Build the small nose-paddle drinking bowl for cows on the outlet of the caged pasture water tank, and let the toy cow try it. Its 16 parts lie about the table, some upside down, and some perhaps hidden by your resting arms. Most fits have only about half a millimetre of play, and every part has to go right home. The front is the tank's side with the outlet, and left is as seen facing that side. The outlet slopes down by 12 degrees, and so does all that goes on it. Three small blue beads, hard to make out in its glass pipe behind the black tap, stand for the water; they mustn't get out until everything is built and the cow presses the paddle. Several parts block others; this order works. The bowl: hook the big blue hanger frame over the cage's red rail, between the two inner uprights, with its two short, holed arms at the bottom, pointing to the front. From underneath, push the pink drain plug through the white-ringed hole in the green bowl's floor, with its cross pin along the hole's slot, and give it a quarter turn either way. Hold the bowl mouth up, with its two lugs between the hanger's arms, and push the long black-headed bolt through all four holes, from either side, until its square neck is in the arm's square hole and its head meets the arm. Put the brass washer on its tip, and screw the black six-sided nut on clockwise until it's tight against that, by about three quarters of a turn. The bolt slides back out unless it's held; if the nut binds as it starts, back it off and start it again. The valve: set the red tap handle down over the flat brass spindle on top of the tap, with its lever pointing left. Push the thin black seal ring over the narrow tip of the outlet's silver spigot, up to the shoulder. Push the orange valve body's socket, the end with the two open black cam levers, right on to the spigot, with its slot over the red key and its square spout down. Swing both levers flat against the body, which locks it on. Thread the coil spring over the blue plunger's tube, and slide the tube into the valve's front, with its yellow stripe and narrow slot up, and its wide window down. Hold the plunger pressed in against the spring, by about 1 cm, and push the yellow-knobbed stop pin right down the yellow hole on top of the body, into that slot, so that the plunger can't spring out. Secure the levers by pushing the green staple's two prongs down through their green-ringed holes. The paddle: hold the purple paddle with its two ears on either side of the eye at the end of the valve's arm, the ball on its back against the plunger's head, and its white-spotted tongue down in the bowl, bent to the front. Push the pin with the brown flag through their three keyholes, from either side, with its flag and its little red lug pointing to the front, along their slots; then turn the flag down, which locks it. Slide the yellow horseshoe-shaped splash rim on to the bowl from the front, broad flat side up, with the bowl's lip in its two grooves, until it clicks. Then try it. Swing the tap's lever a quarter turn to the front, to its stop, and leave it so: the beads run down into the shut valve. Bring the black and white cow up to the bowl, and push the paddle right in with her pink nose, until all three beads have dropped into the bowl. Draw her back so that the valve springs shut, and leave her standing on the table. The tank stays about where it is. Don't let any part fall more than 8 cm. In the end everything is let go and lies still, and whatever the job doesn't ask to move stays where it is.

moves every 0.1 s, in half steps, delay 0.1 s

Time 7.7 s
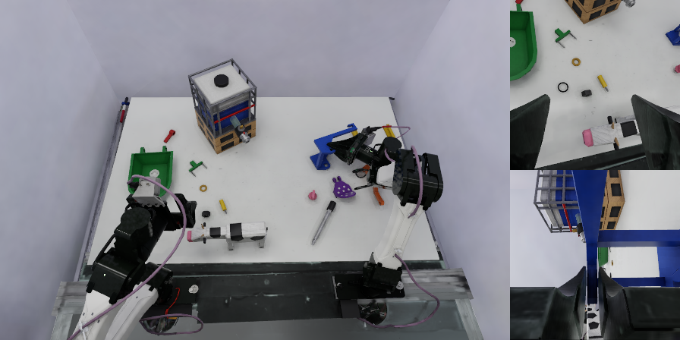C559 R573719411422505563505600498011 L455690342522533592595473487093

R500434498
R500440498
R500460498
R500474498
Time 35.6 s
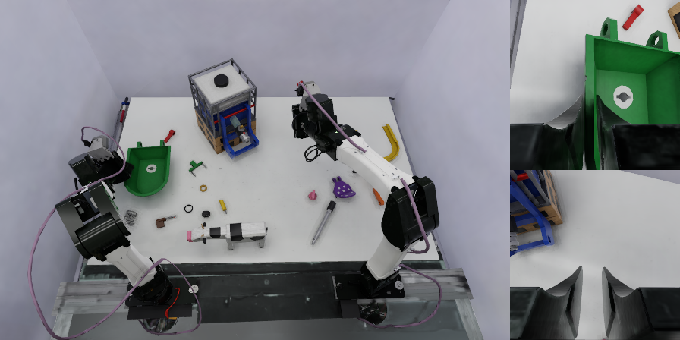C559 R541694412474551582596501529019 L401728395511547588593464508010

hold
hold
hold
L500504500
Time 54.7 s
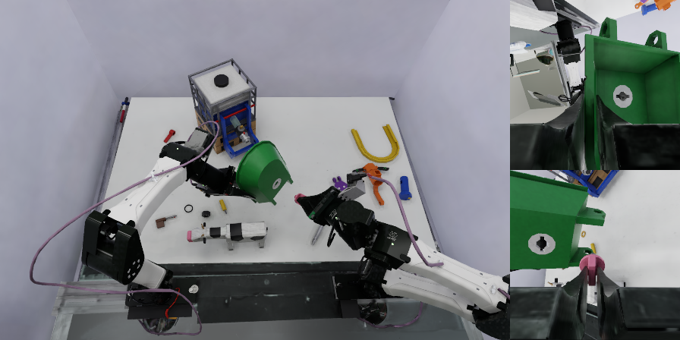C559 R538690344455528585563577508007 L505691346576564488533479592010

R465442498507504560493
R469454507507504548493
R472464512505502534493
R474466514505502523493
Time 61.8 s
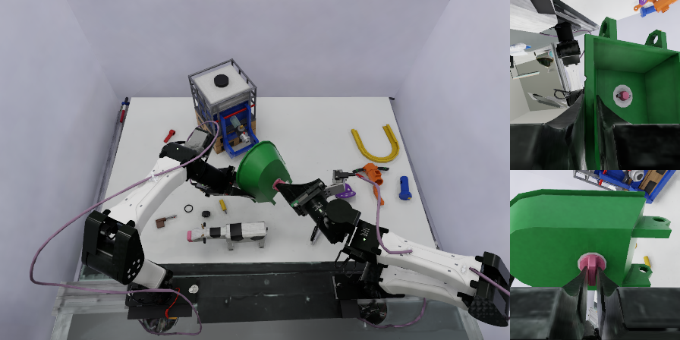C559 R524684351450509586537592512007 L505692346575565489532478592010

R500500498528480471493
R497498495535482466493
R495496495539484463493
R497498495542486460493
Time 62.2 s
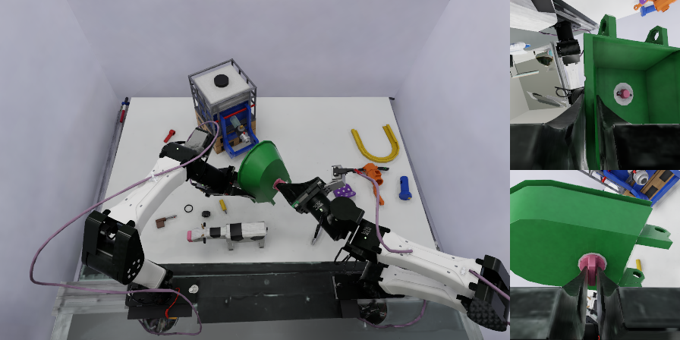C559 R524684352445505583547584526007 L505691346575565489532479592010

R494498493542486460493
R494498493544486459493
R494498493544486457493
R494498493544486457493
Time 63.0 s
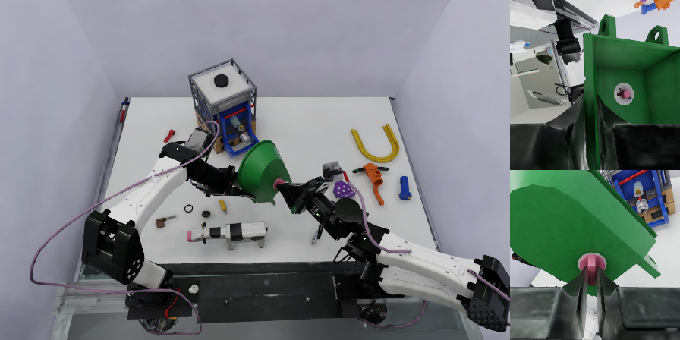C559 R524683351436497577568546557007 L505691346576564488532479592010

R492502492544486459493
R492504492544486457493
R492504490542486458493
R489504488542486458493
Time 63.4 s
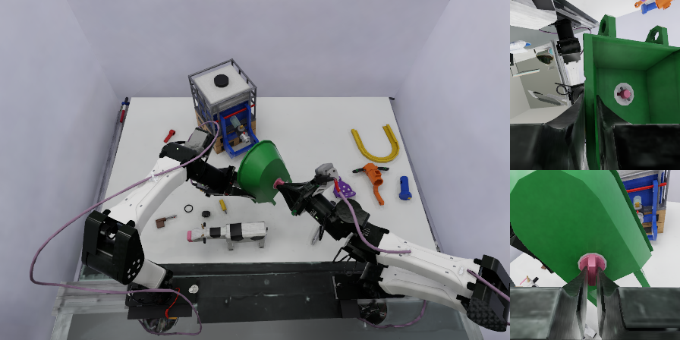C559 R523682351432495573570521568007 L505691346576564488533478592010

R489504488542486458493
R489506488542486458493
R492506490542486458493
R492506490542486458493
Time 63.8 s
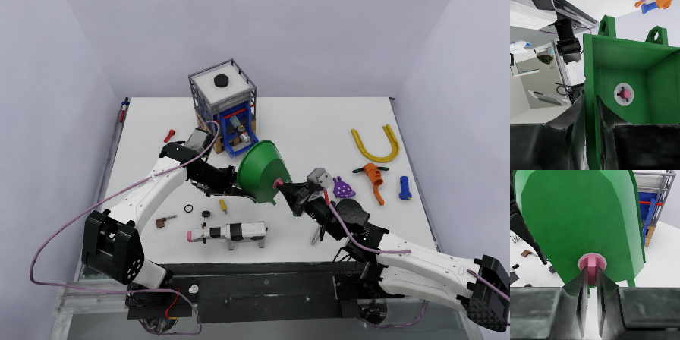C559 R523682350427495568568495573007 L505691346576564488533478592010

R492506490542486458493
R492508490542486458493
R492508492530490469493
R492506492520492479493
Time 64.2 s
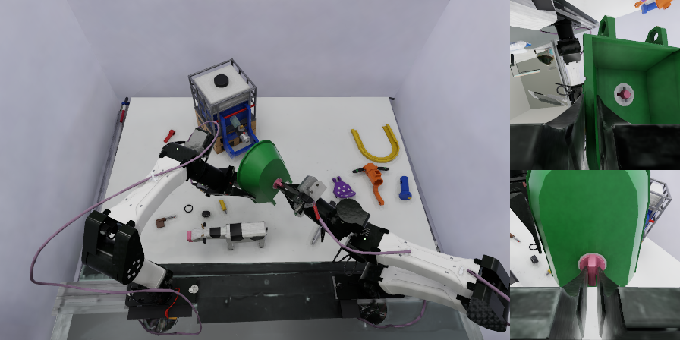C559 R523682350423496564562470573007 L505691346576564488533478592010

R494506491510494488493
R494506493505496493493
R494506493501496496493
R494506493
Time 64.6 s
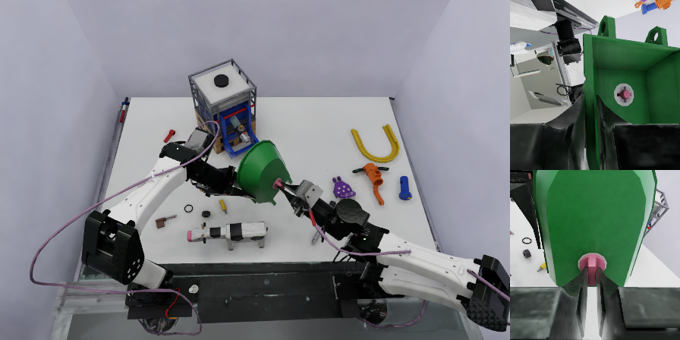C559 R523682350422496563559464572007 L505691346576564488533478592010

R494506493
R494506493
R495504495
R495504495
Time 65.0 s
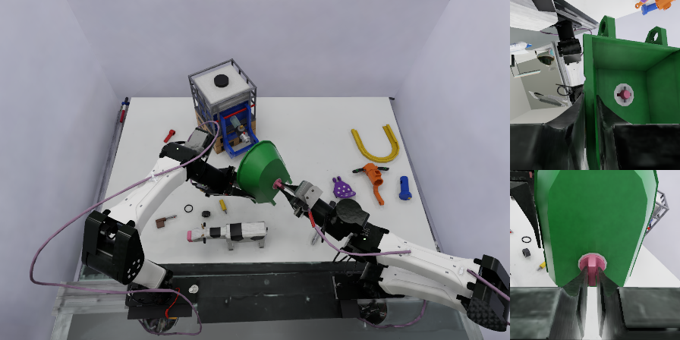C559 R523683350422497562559463572007 L505691346575565488533478592010

R495502495
R497502497
R497502497
R497500497 L503498503
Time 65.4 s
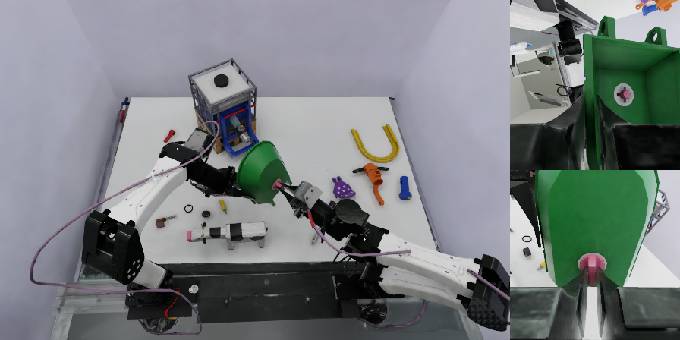C559 R522683350422497562559463572008 L505692346575565488533479592010

R497502497 L503498503
R497500497 L503498503
L501498504
L501498504
L503498503
L502498502
L503498503
L503498503
R500500502500500500493 L503498503
R503500505500504500493 L503498503
R503500505 L501498504
R505498505
R505498505500502500522
R505498505500502500522
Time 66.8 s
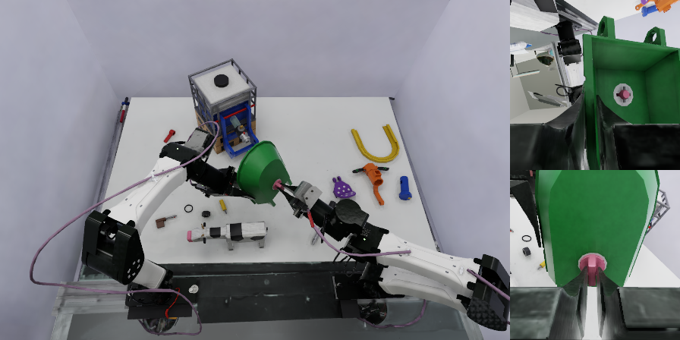C559 R523683350422498562559463572009 L505691346575565488533479592010

R503498505500502500519
R507490511503506503500 L498500492
R507490511503506503500 L498500490
R507490511503506503500 L498500492
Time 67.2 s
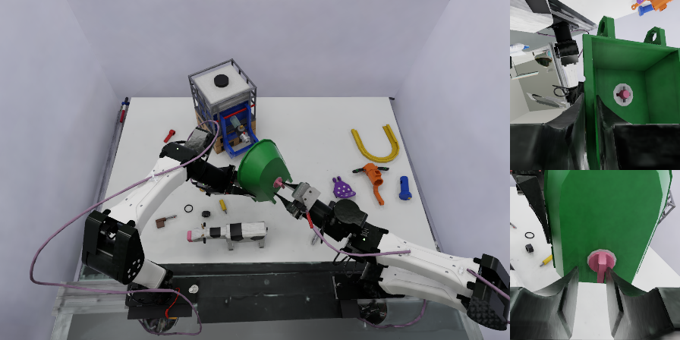C559 R522685349421500561557463573029 L505691347576565490532477592010

R506488509503506503500 L498500492
R512488499503504503500 L498500492
R518490490 L498500492
R518490490 L498500492
R522492487 L498500492
R520498489 L498500492
R522504489 L498500492
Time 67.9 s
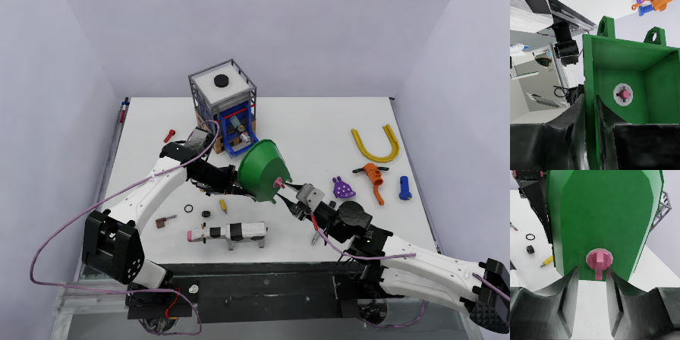C559 R524683347421498561557463573029 L505691347575565490532477592010

R525504490 L499500494
R525504490 L499498496
R523504491
R517504494
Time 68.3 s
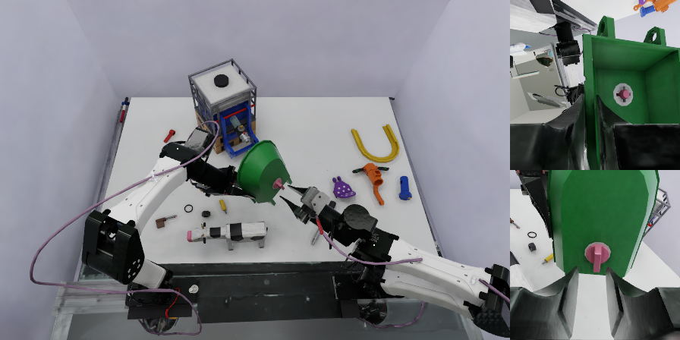C559 R526683345421498561557463573029 L505691346575565489532478592010

R514504499
R511504502
R509504504
R509502504
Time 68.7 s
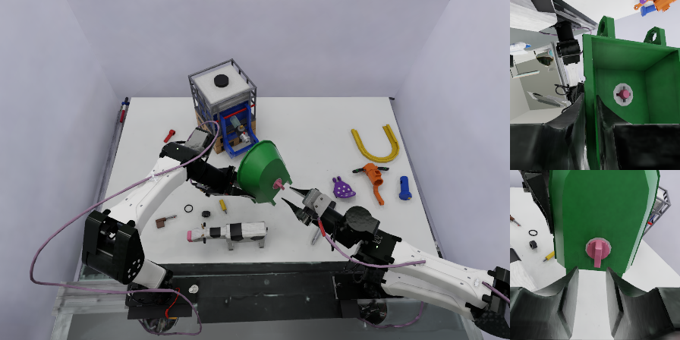C559 R527683344421499561557463573029 L505691346575565489532478592010

R509500504
R507498503
R505496503
R502496502
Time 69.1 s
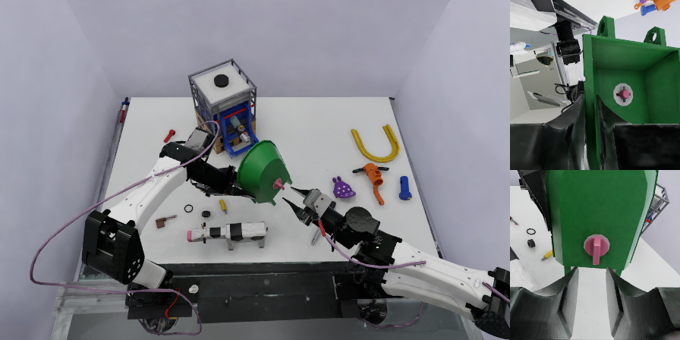C559 R528684345422498562558463572029 L505691346575565489532478592010

hold
hold
hold
hold
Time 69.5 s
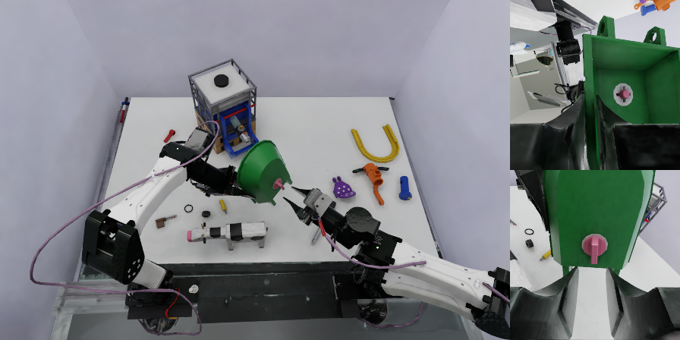C559 R528684345422498563559463572029 L505691346575565489532478592010

R514514507485506499500
R528530516473512498500
R540544522461520498500
R545550527452524498500
R544548525451526499504
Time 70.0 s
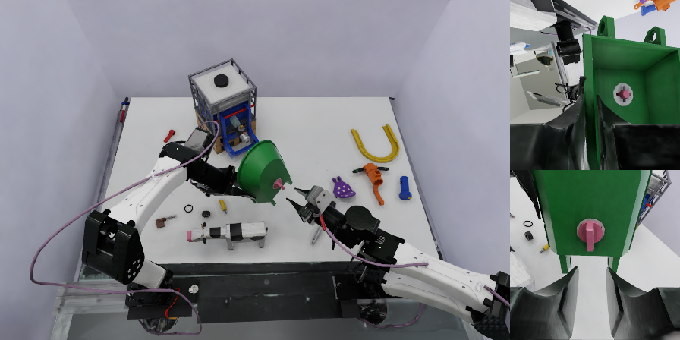C559 R532690347426509567563471572029 L505691346575565489532478592010

R544540523449528501500
R544538521451530501505
R543538519451530501500
R543540519451532501500
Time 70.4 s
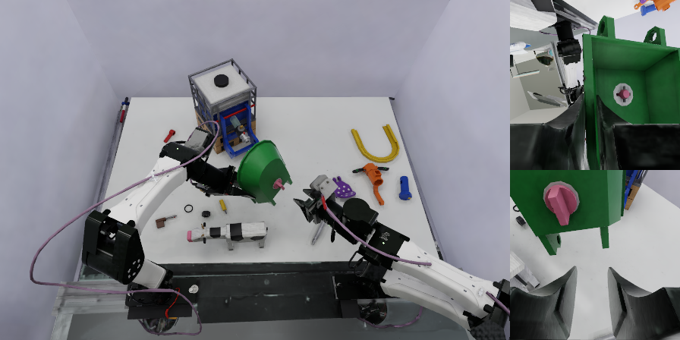C559 R539696350436524573572487568034 L505691346575565489532478592010

R545544519451534501500
R542542515451534501500
R544538515453536502500
R542532515455538502500
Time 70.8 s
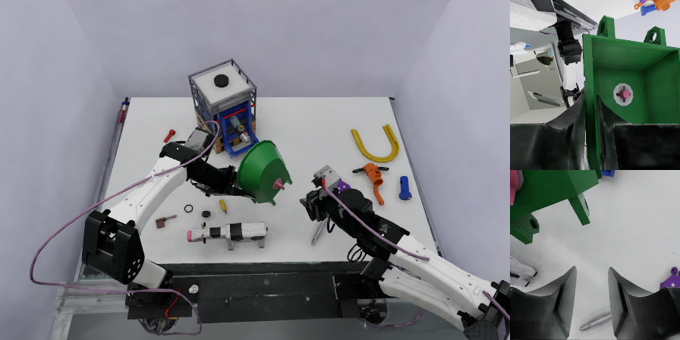C559 R545704352448542574582500557034 L505691346575565489532478592010

R544532515456538504500
R544530513458540503505 L500510508514502507491
R544530513460540503505 L500520516526502517491
R541530509460540503505 L500528527539502526491
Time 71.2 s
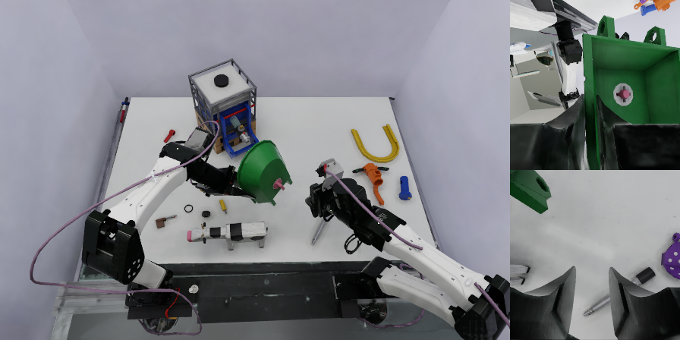C559 R551711355462558572591509541038 L505691346575565489533477592010

R541526511462542502500 L499536533548502532491
R542524513462544502500 L497538540551502536491
R542524513464544502500 L492538547553500537491
R543526511464546502500 L491536551554498539491
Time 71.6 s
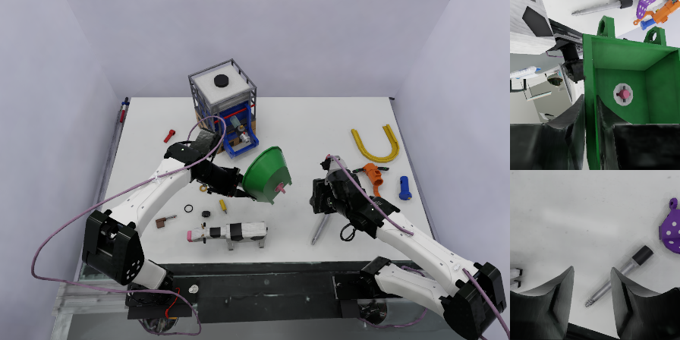C559 R556716356475571566597515520040 L506696348565576498540467585010

R545524508466546502500 L490536556556498539491
R545524508466548502500 L490536557556498541491
R545524508465548500500 L487536562557496543491
R543524509467548499500 L486536565557494545491
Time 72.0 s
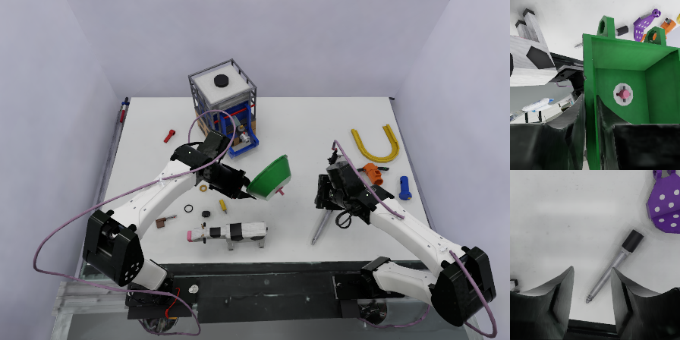C559 R562722358488582556599516497040 L506701352552584513549458576010

R545524508467548499500 L485536569557492545491
R544524507469550499500 L483538571555490545491
R546524506469550499500 L484540573553490546491
R542526505469550497500 L483544571552488548491
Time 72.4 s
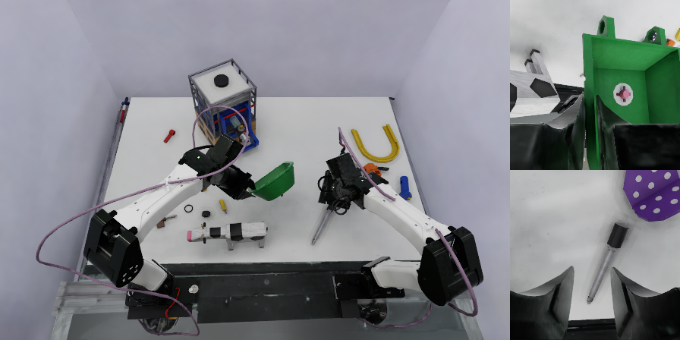C559 R567727360499590544596513474040 L506705356538588530559452565010

R540526505469552497500 L481548572552488548491
R536538506475540497500 L481546570552486548491
R532550507483528498500 L477544571552484548491
R525538503491518496500 L475544571552482550491
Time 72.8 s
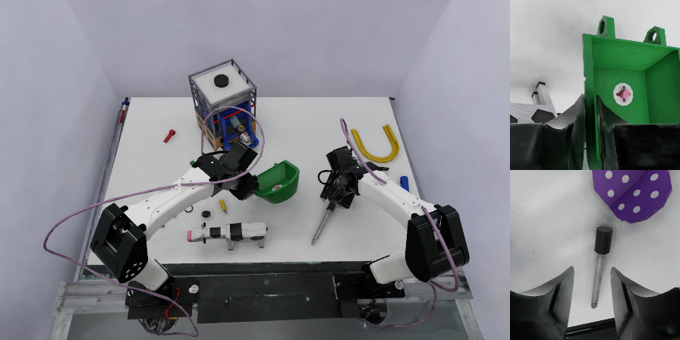C559 R571733361508594532589508455040 L506710361522587545568453556010

R516524500495510497500 L473542572554480549491
R512510499498508498500 L471538572554478549491
R512504499498506498500 L469534570556476549491
R512506497495506497500 L469530570557474547491
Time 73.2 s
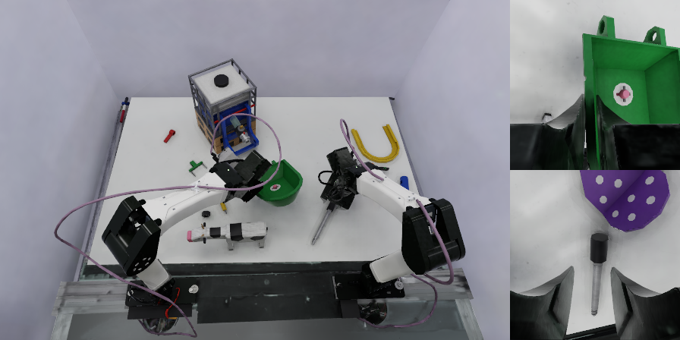C559 R572735362508594532588508454040 L507717366506581559576458550010

R513506493495506497500 L466526569559474546491
R513506493495506497500 L464522567559472546491
R511504493495504497500 L461516566559470546491
R507504492495502497500 L461504556553474535491
